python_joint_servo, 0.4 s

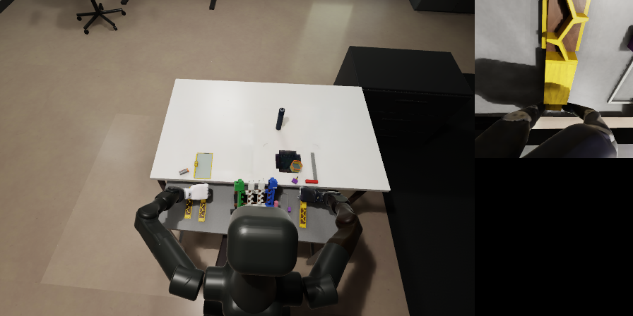R joints -61 -41 111 53 -62 -10 -54, 510 -295 -55, 39 1 -92, 0 100 1, 19, tips -10 88 172, -11 129 185, -17 88 124, -37 96 123, -56 103 119. L joints -57 50 -93 33 75 -9 44, 488 261 -32, 56 -2 -83, -2 -100 1, 33, tips -10 93 166, -12 151 169, 6 108 114, 22 106 114, 43 109 112. Camera -90 49 1281, 53 3 -85, 6 -100 1
right.servo_j([-1.056, -0.720, 1.930, 0.921, -1.087, -0.182, -0.942])
right.gripper.move(0.019)
right.move_thumb(-0.010, 0.088, 0.172)
right.move_index(-0.011, 0.129, 0.185)
right.move_middle(-0.017, 0.088, 0.124)
right.move_ring(-0.037, 0.096, 0.123)
right.move_little(-0.056, 0.103, 0.119)
left.servo_j([-1.000, 0.872, -1.626, 0.579, 1.304, -0.166, 0.764])
left.gripper.move(0.033)
left.move_thumb(-0.010, 0.093, 0.166)
left.move_index(-0.012, 0.151, 0.169)
left.move_middle(0.006, 0.108, 0.114)
left.move_ring(0.022, 0.106, 0.114)
left.move_little(0.043, 0.109, 0.112)

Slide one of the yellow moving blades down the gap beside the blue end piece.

right.servo_j([-1.216, -0.905, 1.900, 0.526, -1.084, -0.102, -0.735])
right.gripper.move(0.000)
left.gripper.move(0.038)
left.move_thumb(-0.010, 0.094, 0.166)
